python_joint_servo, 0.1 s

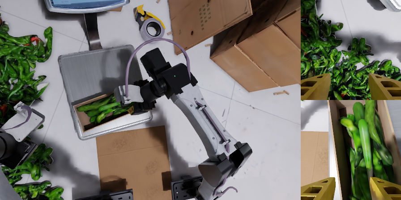R joints 24 130 117 -77 -35 -71, 365 83 212, -24 52 -82, 97 14 -19, 37. L joints 37 108 102 -85 0 76, 278 398 269, 0 1 -100, -62 -78 0, 44. Camera 314 177 851, 9 -26 -96, -9 -96 25
right.servo_j([0.416, 2.276, 2.039, -1.343, -0.609, -1.237])
right.gripper.move(0.037)
left.servo_j([0.650, 1.881, 1.785, -1.478, 0.005, 1.325])
left.gripper.move(0.044)

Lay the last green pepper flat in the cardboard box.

right.servo_j([0.334, 2.175, 1.916, -1.289, -0.668, -1.175])
right.gripper.move(0.048)
